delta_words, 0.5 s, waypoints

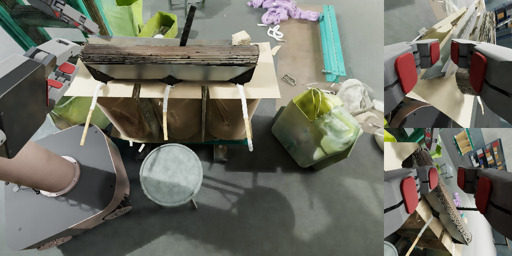R -303 347 371, 1 35 94, 49 -82 30, 40. L -416 552 734, 83 52 -20, 34 -76 -55, 26. Camera 1174, -3 89 45, 100 3 0

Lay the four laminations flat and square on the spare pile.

R down 3 tipaway 0 open 1 L right 14 down 4 near 29 tipaway 1 tipright 2 open 5
